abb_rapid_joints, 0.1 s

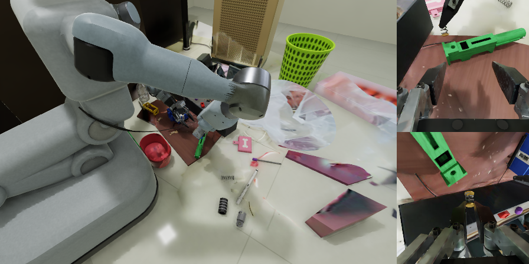R joints 5 48 -100 92 -65 -11 -7, 428 -81 106, 41 52 -75, -28 85 44, 12. L joints -6 -59 113 -85 -66 -25 -7, 369 -15 105, 25 -76 -60, -95 -31 0, 59. Camera -97 -660 893, 43 53 -74, 77 -63 0
T_ROB_R: MoveAbsJ [5.4,48.1,-99.8,92.1,-65.1,-10.7,-7.0], vmax, fine, tool0;
T_ROB_R: g_MoveTo 11.8;
T_ROB_L: MoveAbsJ [-5.8,-59.5,113.1,-84.9,-66.3,-25.0,-6.5], vmax, fine, tool0;
T_ROB_L: g_MoveTo 59.2;

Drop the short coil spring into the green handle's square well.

T_ROB_R: MoveAbsJ [6.6,49.2,-103.3,95.0,-73.0,-14.2,-13.5], vmax, fine, tool0;
T_ROB_R: g_MoveTo 0.0;
T_ROB_L: g_MoveTo 59.7;
